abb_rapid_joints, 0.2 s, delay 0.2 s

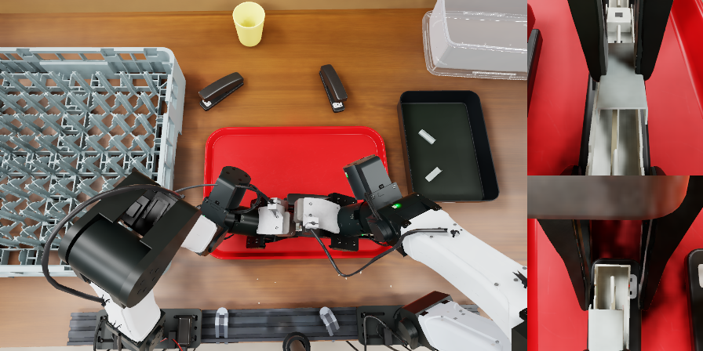R joints 24 78 31 -25 -30 -57, 185 -72 58, 2 56 -82, 100 -8 -3, 11. L joints -31 112 26 36 51 46, 191 -32 17, -8 -88 -47, -100 9 0, 29. Camera 64 30 785, 31 0 -95, -2 -100 0
T_ROB_R: MoveAbsJ [23.5,78.1,31.1,-25.4,-29.5,-56.8], vmax, fine, tool0;
T_ROB_R: g_MoveTo 11.2;
T_ROB_L: MoveAbsJ [-31.1,111.6,26.1,35.7,51.0,45.7], vmax, fine, tool0;
T_ROB_L: g_MoveTo 28.8;

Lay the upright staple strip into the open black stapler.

T_ROB_R: MoveAbsJ [23.6,76.8,32.1,-27.5,-29.1,-56.4], vmax, fine, tool0;
T_ROB_R: g_MoveTo 5.4;
T_ROB_L: MoveAbsJ [-31.0,111.6,26.2,34.4,51.5,46.6], vmax, fine, tool0;
T_ROB_L: g_MoveTo 0.0;
